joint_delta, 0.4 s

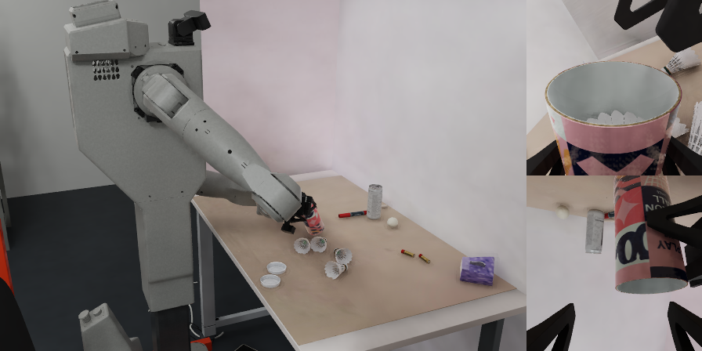R joints -44 -56 93 114 126 -6 37, 500 -86 172, 83 45 -34, -50 86 -8, 73. L joints 4 16 -24 -80 -9 -30 39, 543 -35 110, 37 -93 -5, -82 -30 -48, 68. Camera -334 -1689 941, 36 87 -34, 92 -39 0

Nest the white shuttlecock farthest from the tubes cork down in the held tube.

R510423462543410573464501 L500500500500500500500493
